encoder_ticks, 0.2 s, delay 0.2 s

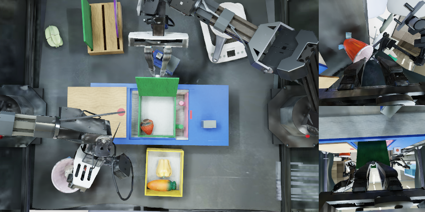R joints -33 42 -37 50 111 68, 108 -1 180, -82 2 -57, -3 -100 1, 13. L joints -7 7 24 -43 90 17, -175 227 149, -63 47 -63, -70 1 71, 34. Camera -17 -1 848, 6 -1 -100, 0 -100 1
1670,2525,1623,2616,3312,2817,13,1971,2128,2322,1561,3070,2236,34

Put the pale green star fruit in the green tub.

1670,2525,1623,2616,3312,2817,0,1975,2130,2305,1560,3100,2223,34
